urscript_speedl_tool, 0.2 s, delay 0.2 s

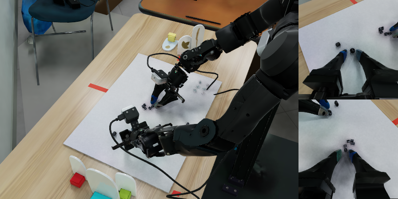R 18 853 778, -62 67 -42, -55 1 84, 18. L -68 849 648, -39 64 66, 86 -1 51, 25. Camera 870, 0 73 69, 100 0 0

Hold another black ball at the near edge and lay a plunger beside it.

speedl(in_tool([0.000, 0.000, 0.000, -0.03, 0.05, 0.01]), a=5) # right
rq_move(255) # right
speedl(in_tool([0.002, 0.002, -0.001, 0.01, 0.00, -0.05]), a=5) # left
rq_move(255) # left
